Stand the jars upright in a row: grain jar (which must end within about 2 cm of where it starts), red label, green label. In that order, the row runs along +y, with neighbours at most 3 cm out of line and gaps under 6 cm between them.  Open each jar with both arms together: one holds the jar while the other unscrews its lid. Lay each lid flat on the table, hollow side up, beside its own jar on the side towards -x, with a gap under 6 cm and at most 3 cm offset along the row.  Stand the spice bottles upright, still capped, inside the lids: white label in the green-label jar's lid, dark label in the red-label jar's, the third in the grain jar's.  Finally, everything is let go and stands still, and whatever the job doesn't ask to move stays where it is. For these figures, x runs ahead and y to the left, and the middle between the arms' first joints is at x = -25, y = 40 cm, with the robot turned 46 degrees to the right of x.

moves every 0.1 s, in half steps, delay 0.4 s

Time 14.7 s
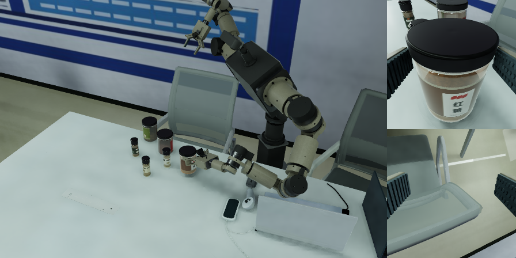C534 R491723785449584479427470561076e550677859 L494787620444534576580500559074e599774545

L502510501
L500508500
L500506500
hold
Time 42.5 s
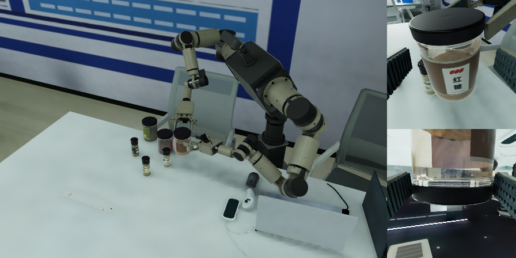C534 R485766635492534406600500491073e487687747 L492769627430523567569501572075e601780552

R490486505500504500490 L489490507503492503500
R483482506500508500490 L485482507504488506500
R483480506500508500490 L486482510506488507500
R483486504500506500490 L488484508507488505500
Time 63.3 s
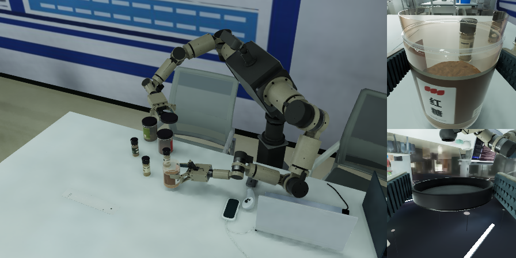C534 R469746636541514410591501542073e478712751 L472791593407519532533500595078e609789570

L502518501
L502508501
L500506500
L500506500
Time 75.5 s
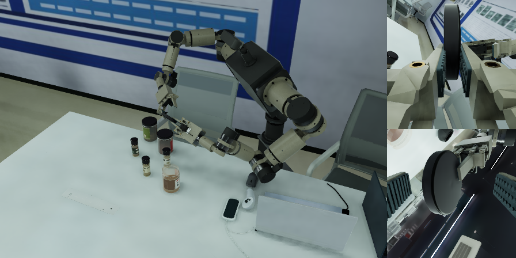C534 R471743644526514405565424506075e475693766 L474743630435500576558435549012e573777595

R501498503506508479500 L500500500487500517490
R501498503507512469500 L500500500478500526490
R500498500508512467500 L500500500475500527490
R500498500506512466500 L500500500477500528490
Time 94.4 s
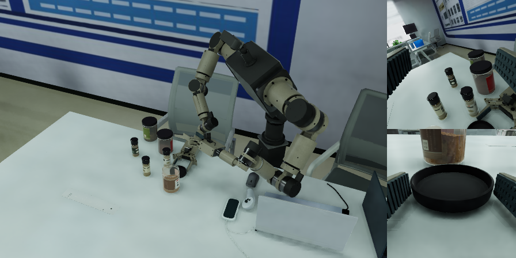C534 R481813620461516409408499539075e503756738 L493746608431499572568533566076e594785573

R500500500501502498460
R500500500500500500460
R500500500500500500460
R500500500500500500460
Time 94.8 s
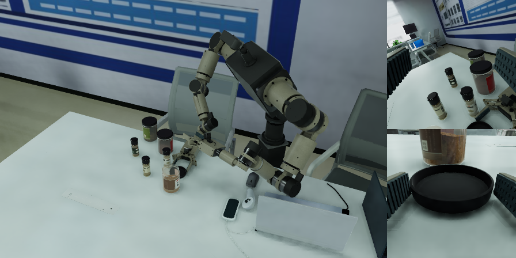C534 R480813619461517409408500540074e503756737 L493746608431499572568533566076e594785573

R500498500
R500494500
R500484500
R500478500
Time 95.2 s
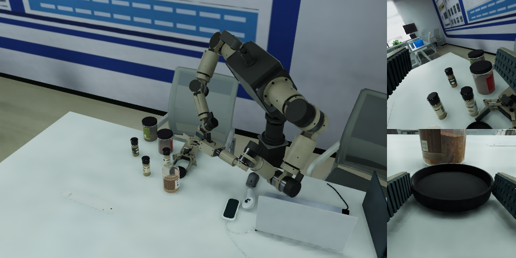C534 R480813619461517410408500540073e503756737 L493746608431499572568533566076e594785573

R500474500
R500472500
R498480499
R498492499
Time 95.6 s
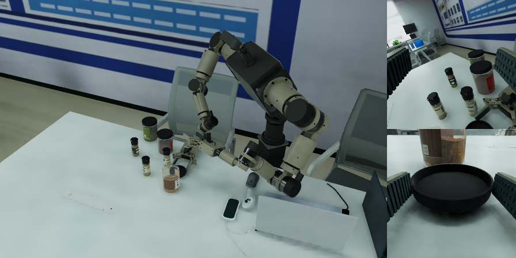C534 R480811619461517410408500540073e502754737 L493746608431499572568533566076e594785573

hold
hold
hold
R504508501
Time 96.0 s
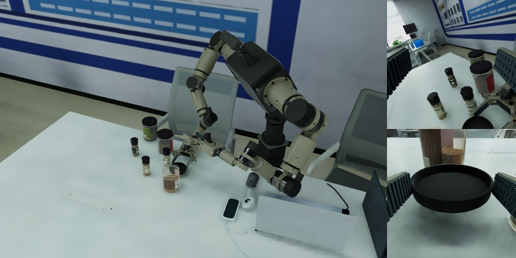C534 R480806619461517410408500540073e499752738 L493746608431499572568533566076e594785573

R507516503
R509518503
R509518503
R509518503
R509518505
R507508505
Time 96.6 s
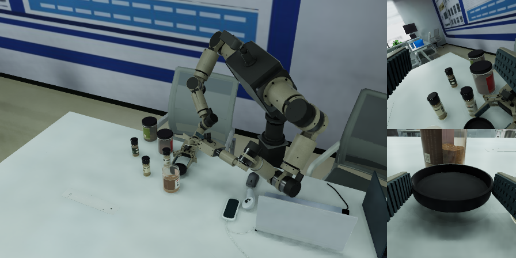C534 R481809620461517410408500540073e500753738 L493746608431499572568533566076e594785573

R504498501
R502502501
R500508500
R500506500
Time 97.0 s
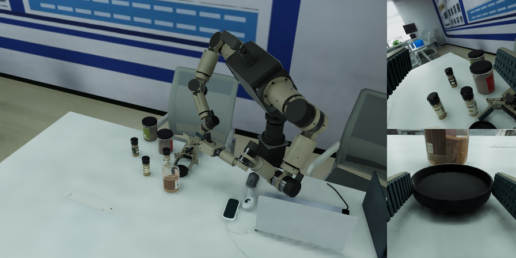C534 R483812621461517410408500540073e502755738 L493746608431499572568533566076e594785573

hold
R503500499500500500514
hold
hold
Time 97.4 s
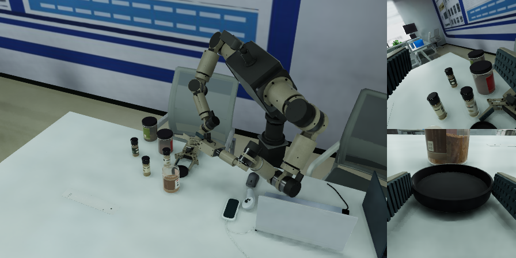C534 R483812621461517410408500540072e502756738 L493746608431499572568533566076e594785573

hold
hold
hold
R501502503
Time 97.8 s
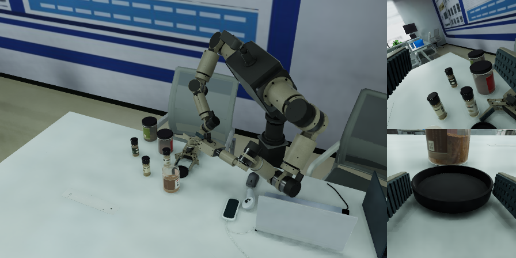C534 R483813621461517410408500540074e502756738 L493746608431499572568533566076e594785573

R502504507
R505500515
R509496521
R509494521
R508494520
R506496517
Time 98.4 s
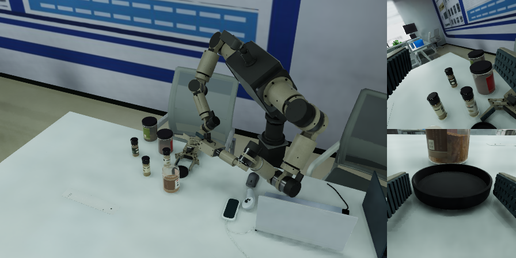C534 R484813622461517410408500540074e502756739 L493746608431499572568533566076e594785573

R505498510
R504488508
R503476510
R503474510
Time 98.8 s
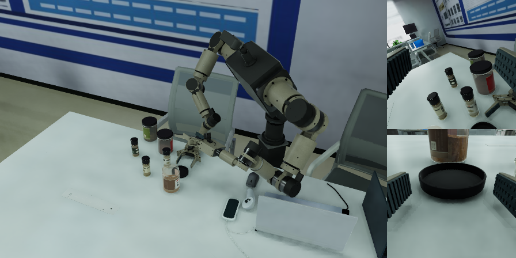C534 R486812626461517410408500540074e498755742 L493746608431499572568533566076e594785573

R503476510
R503476510
R503478510
R502490505
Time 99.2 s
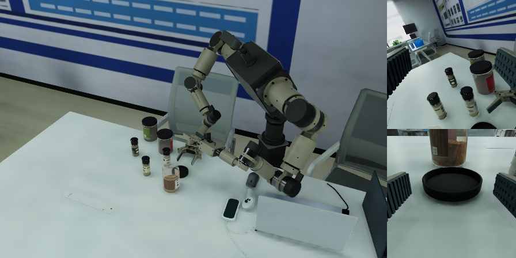C534 R487808629461517410408500540074e495753743 L493746608431499572568533566076e594785573

Re498506506
hold
hold
hold
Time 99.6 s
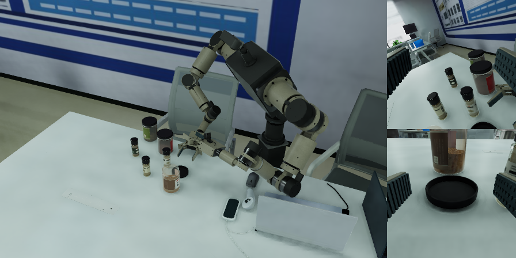C534 R487804630461517410408500540074e492750744 L493746608431499572568533566076e594785573

hold
hold
hold
R500498500e497498501
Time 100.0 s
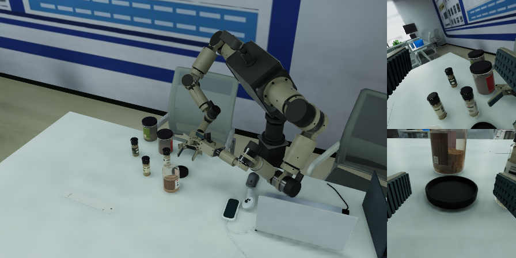C534 R487804630461517410408500540074e492751745 L493746608431499572568533566076e594785573

R499494502504498508500e495494502
R498490506506494517500e489486502
R496486511508492524500e483480504
R494484515512490530500e480474508
R495482519515488535500e478468509
R493480523517488540500e476464508
R491480529519486546500e475458510
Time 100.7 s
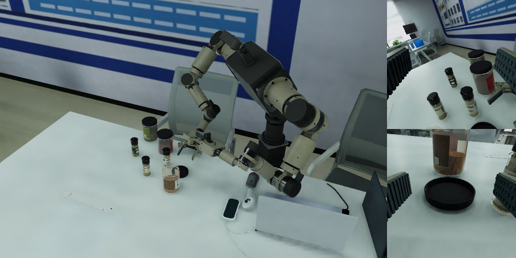C534 R487802631462516409408490537074e490749745 L493746608431499572568533566076e594785573

R488480532520486550500e474454512
R483482539522486551500e475452514
R481482544524486551500e475446516
R480482548525486554500e477444517
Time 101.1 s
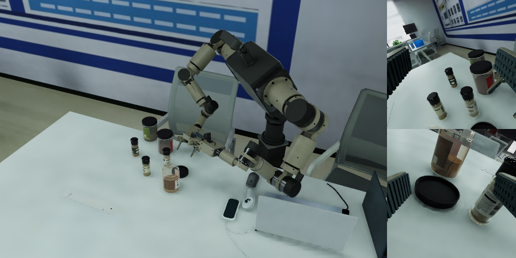C534 R486798636466517408412459525074e486742747 L493746608431499572568533566076e594785573

R479484552527486555500e479444518
R473486556527488555500e482444519
R472486558525488552500e484444520
R471484560524488550500e488444521
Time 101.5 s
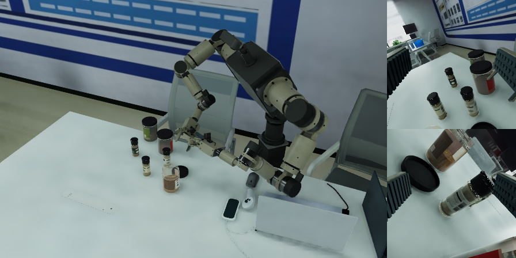C534 R483794645469520407434425506074e480731750 L493746608431499572568533566076e594785573

R470484557524490545500e490448522
R473486556524492543500e492452521
R474484552521492540500e496454518
R476486547520494533500e496460518
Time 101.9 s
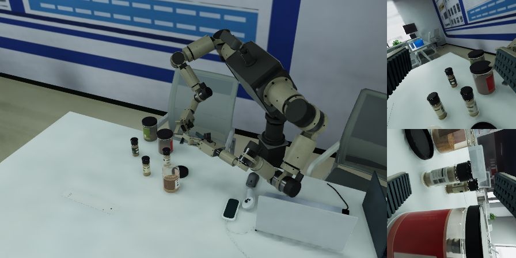C534 R477791659468526409476405481075e476717755 L493746608431499572568533566076e594785573

R478488541517496528500e498466516
R484490532513496522500e500472513
R489492524510496514500e499480508
R494496515505498508500e500488506
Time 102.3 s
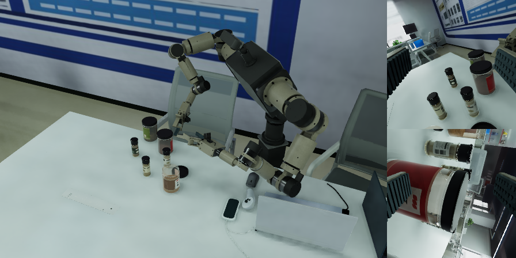C534 R472788669465531412503406465075e475709759 L493746608431499572568533566076e594785573

R498498506e499498502
hold
hold
hold
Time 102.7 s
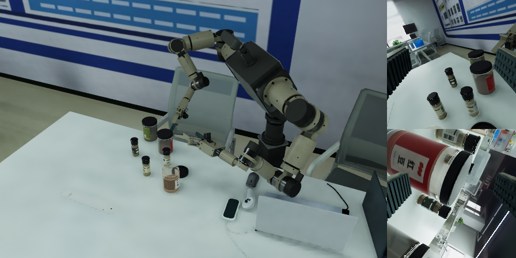C534 R469786676463534414518411457075e475703761 L493746608431499572568533566076e594785573

hold
R496502499506494513500
R495504496511488528500
R496504494512488530500
R496506494512488530500
R496504494512488530500
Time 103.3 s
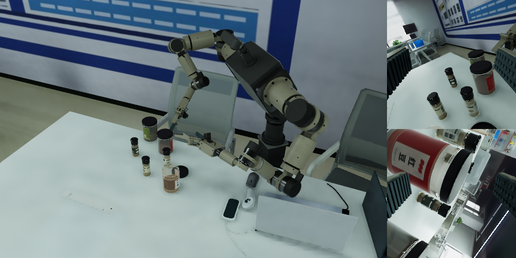C534 R468786676463534414521413456075e475703761 L493746608431499572568533566076e594785573

R496504494515488529500
R496504494514488531500
R496504494512488530500
R496506494513488528500
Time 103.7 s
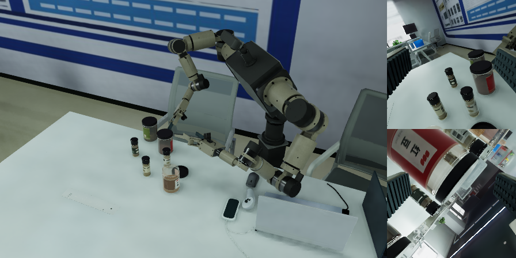C534 R467788675463534414544425452075e478702756 L493746608431499572568533566076e594785573

R496504494512488530500
R496504494512488530500
R495504496514488531500
R495504496512488530500e509502488
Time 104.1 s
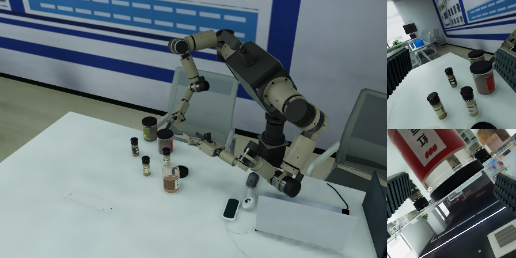C534 R466789674463534414565443449075e481700750 L493746608431499572568533566076e594785573

R496504494512488530500e505504491
R496506494512488530500
R496504494513488528500
R495504492513488528500
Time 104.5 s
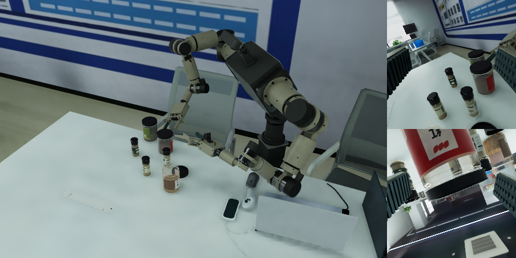C534 R465789673463534414580465452075e485700745 L493746608431499572568533566076e594785573

R492504486511488528500
R494504483505494515500e493504506
R494500483e486502516
R490498486
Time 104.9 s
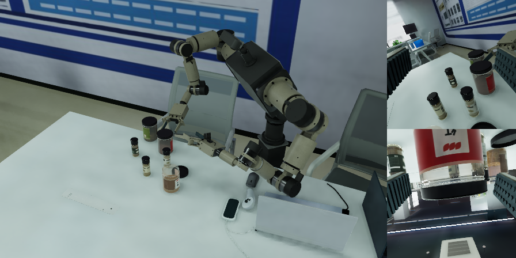C534 R464791672463534414590490457075e487701742 L493746608431499572568533566076e594785573

R493500485
R496500488
R500500496e492500510
Re489500511
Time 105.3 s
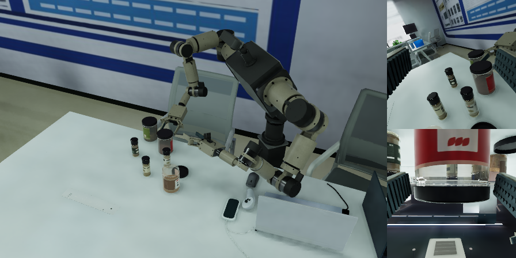C534 R462791668463534413592500461075e487701742 L493746608431499572568533566076e594785573

R500500500501502498460
R500500500500500500460
R500500500500500500460
R498500499500502500460
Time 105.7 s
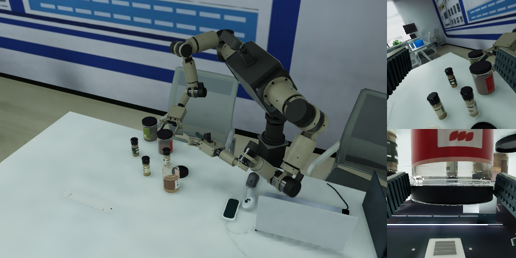C534 R462791666463534413592500461075e486702742 L493746608431499572568533566076e594785573

R500500500500500500460
R500498500
R500494500
R500484500
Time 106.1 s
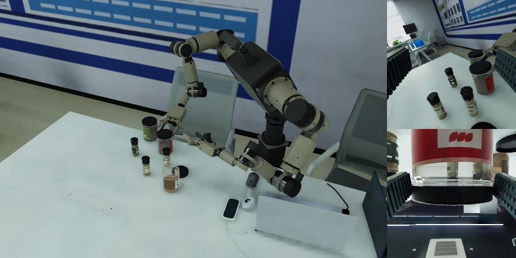C534 R461791666463534414592500460073e486701743 L493746608431499572568533566076e594785573

R498478499
R498474499e494476515
R500472500e493474519
R498482499
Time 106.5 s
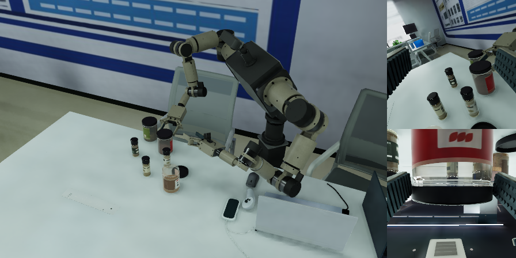C534 R462790667463534414592500460073e486700743 L493746608431499572568533566076e594785573

R498494499
hold
hold
hold
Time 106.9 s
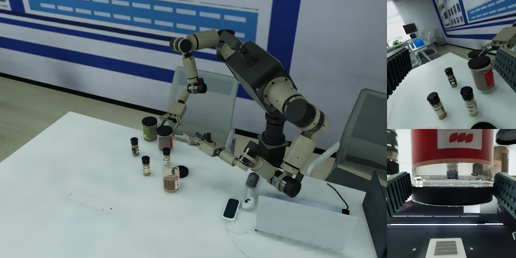C534 R462785666463534414592500460073e486696745 L493746608431499572568533566076e594785573

R502488494 L495504509
R504478489 L489508519503498499500
R506476485500498500490 L490510522
R505478487 L490510520503498499500
R504476489500498500490 L490512520
R506474489 L490514520501498496500
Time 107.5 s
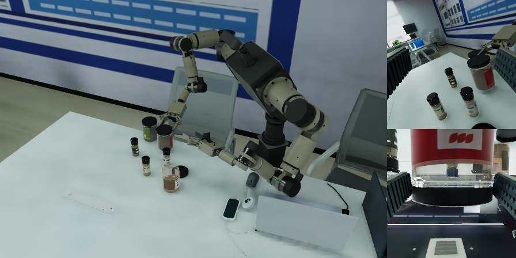C534 R462782665463534414592500460073e486693745 L491747610430499571567532567076e594785575

R507474488500496500490e500480511 L489514519503496497500
R505476487e500482511 L490514520
R500484494 L495510513
R505484493 L493510512503496499500
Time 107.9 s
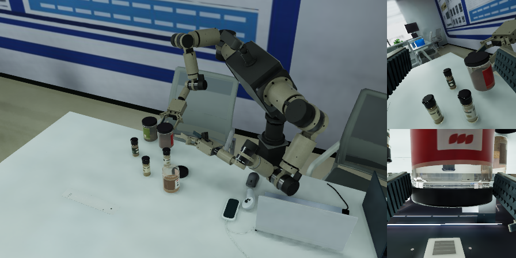C534 R463778663464534413592500462073e488689745 L490750613429499570567531568076e594787579

R506478489500498500490 L492516516503494497500
R507476488 L492518521503496497500
R507476488500496500490 L490516520503496497500
R503486493 L496510511
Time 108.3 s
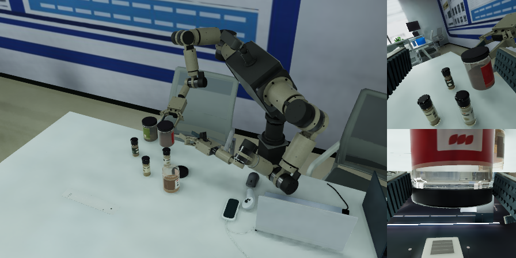C534 R464774661465534413593500463073e489685746 L488752617428498569566529570076e595788583

R501484492 L496512511503496497500
R507478488500498500490 L492518516506492496500
R507476488 L493520519506492496500
R507476488500496500490 L493520519506492496500
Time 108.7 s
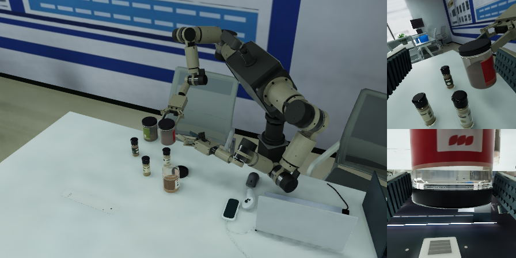C534 R465769659468535412594500465072e491681747 L486755620425498566564526573076e597789588

R505486491 L496510511505496498500
R503488491 L498508510506494496500
R506482485500498500490 L495512513507488494500
R506482483497496501490 L496510516507490494500
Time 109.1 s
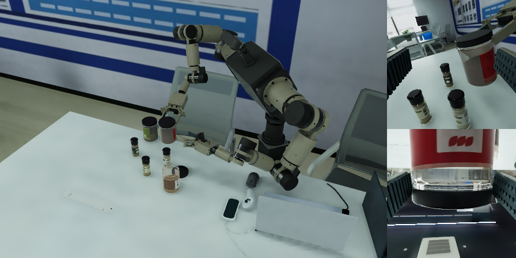C534 R467765656469535411594500467072e493678747 L484759623421498562560522577076e599790594

R504484482 L497504514508492495500
R505486481500496500490 L498498512508490495500
R506486479 L498496512507490494500
R503490486 L498498510506494496500
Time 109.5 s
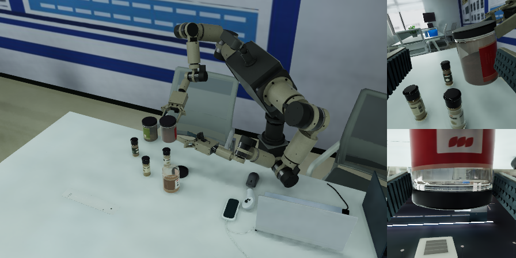C534 R468761654471534411595500469072e494675747 L483761626417498556555516582076e602790601

R505490487 L499494508505494498500
R504490484500498500490 L498490506503494497500
R501492485 L498490506503494497500
R500494487 L499490508505494498500
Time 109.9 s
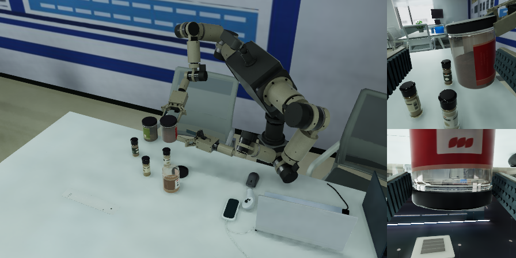C534 R469759650473534410596500471072e495674747 L482761628414499550550509586076e604790609

R502494488 L499492508
R503496493 L499496504
R501496492 L499494502501498498500
R502496490500498500490 L499492504503496499500
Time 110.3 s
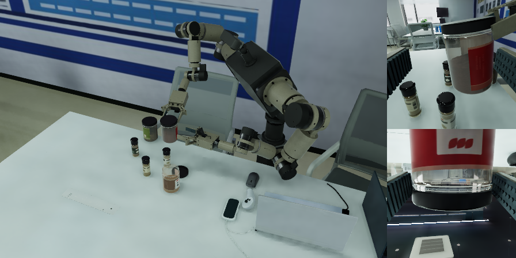C534 R469757647473534410596500472072e497673746 L482759629411499546546506589076e605788614

R501496492 L499490504e504502495
R498496493 L500494504501498498500e502504488
R501496492 L499494504
R503496493 L499494502503498499500
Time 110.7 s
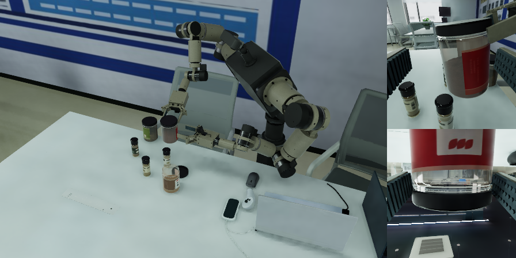C534 R470756645474534410596500472072e498673745 L482758630410500544544504590076e605788617

R500496494 L499494502
R500498496 L499494502
R501498496 L499494502e502504490
R500498496 L499496502501498498500e502506488
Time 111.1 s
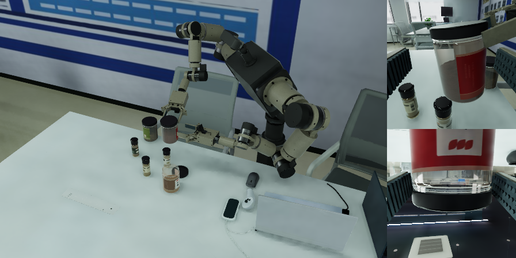C534 R470755643474534410596500473072e498673745 L481756631409500543542502590076e605788617

R500498496 L499498502
R502498494 L499496502
R502498494 L499496502502498501500
R500498496 L499496502
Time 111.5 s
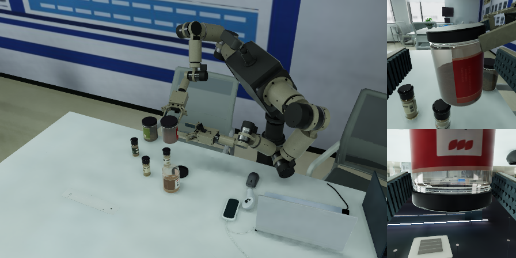C534 R470755642474534410596500473072e499673744 L481755631409500542542501591076e605788617

R500498496500498500490 L501496503e501504492
R501498496 L499496502e500504489
R500498496 L499496502501498498500
R500498496 L499496502
